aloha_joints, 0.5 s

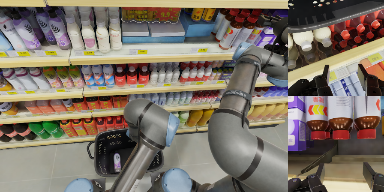R joints -128 -97 -83 -16 116 172, 547 -634 244, 96 -17 -25, 17 99 0, 63. L joints -130 -148 -116 16 129 154, 463 -140 -529, 63 30 -72, -1 93 38, 48. Camera -80 5 619, 55 -12 -82, -11 -99 7
[-2.268, -2.582, -2.023, 0.276, 2.253, 2.695, 0.54, -2.226, -1.691, -1.453, -0.280, 2.032, 3.000, 0.71]

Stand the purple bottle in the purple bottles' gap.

[-2.400, -2.897, -1.917, 0.085, 2.386, 2.557, 0.55, -2.226, -1.691, -1.453, -0.280, 2.032, 3.000, 0.71]
